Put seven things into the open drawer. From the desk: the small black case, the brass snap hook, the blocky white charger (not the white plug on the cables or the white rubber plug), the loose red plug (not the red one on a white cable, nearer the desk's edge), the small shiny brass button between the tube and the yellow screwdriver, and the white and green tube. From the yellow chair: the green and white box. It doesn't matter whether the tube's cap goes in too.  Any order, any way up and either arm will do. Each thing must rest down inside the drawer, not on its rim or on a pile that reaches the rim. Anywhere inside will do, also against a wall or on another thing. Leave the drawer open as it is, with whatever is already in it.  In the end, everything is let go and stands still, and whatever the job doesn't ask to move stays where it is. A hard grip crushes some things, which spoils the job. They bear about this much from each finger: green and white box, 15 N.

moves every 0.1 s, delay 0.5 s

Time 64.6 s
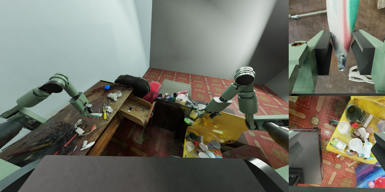C544 R613634330499600503600501498076e658608304 L394641345499600501503501400023e335590312 E500543

L546496541503487501500
L550496536503487500500
L553497530503486500500
L558498519503486500500
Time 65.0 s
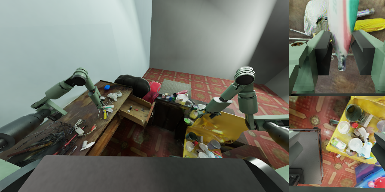C544 R613634330499600503600501498076e658608304 L413640363498600505525505403023e355591328 E500543

L560499510503486500500
L561500499502487500500
L561500490502487501500
L559509485503487501500e557506493
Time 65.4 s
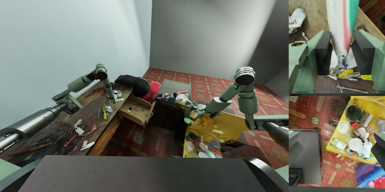C544 R613634330499600503600501498076e658608304 L434639379496600508546509412023e377588338 E500543

L556516484503487500500e553509489
L544533487502486500500
L535546491502486501500
L520554494502487501500
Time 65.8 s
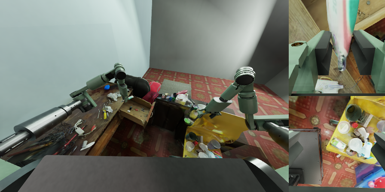C544 R613634330499600503600501498076e658608304 L459639381493599511565513425023e401586341 E500543

L510558497503487500500
L503560500503485501500
L502561501502486501500e511514486
L498559503501492500500e506511489
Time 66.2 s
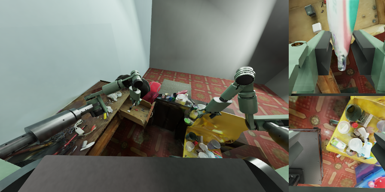C544 R613634330499600503600501498076e658608304 L480650376490599513580516442023e421590336 E500543

L494557505
L494547504
L495536504
L496526503
